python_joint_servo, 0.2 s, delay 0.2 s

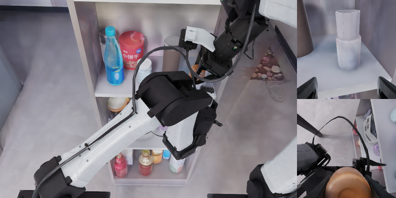R joints 10 89 74 -66 -26 -69, 285 -93 -135, 7 46 -88, 99 -15 0, 37. L joints -56 157 69 81 -46 -4, 389 -146 -335, 98 -18 -8, -18 -98 -2, 68. Camera -156 36 283, 65 -1 -76, 1 -100 2
right.servo_j([0.179, 1.548, 1.291, -1.147, -0.458, -1.203])
right.gripper.move(0.037)
left.servo_j([-0.982, 2.741, 1.201, 1.417, -0.800, -0.074])
left.gripper.move(0.068)

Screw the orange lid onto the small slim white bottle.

right.servo_j([0.152, 1.567, 1.318, -1.205, -0.471, -1.312])
right.gripper.move(0.021)
left.servo_j([-0.894, 2.732, 1.294, 1.279, -0.671, -0.073])
